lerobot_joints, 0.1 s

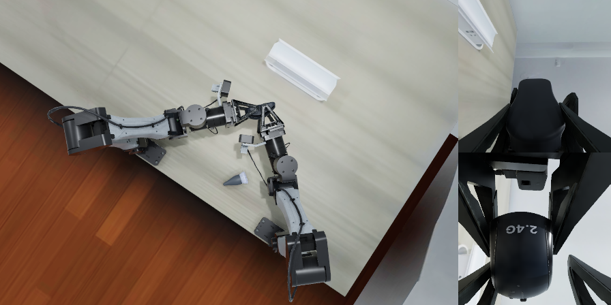R joints 41 88 31 61 -10 -90, 307 1 241, 62 78 7, -5 -5 100, 74. L joints -44 76 27 46 0 -90, 290 27 231, 71 -70 -5, 3 -4 100, 53. Camera 105 -10 1157, 4 3 -100, 56 -83 0
{"right_j1.pos": 41.3, "right_j2.pos": 88.2, "right_j3.pos": 31.5, "right_j4.pos": 61.0, "right_j5.pos": -10.1, "right_j6.pos": -90.1, "right_grip.pos": 75, "left_j1.pos": -44.2, "left_j2.pos": 76.0, "left_j3.pos": 27.3, "left_j4.pos": 45.8, "left_j5.pos": 0.4, "left_j6.pos": -89.7, "left_grip.pos": 54}

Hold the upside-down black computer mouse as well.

{"right_j1.pos": 41.3, "right_j2.pos": 88.2, "right_j3.pos": 31.5, "right_j4.pos": 61.0, "right_j5.pos": -10.1, "right_j6.pos": -90.2, "right_grip.pos": 78, "left_j1.pos": -43.8, "left_j2.pos": 76.0, "left_j3.pos": 27.2, "left_j4.pos": 47.4, "left_j5.pos": 0.8, "left_j6.pos": -90.0, "left_grip.pos": 13}
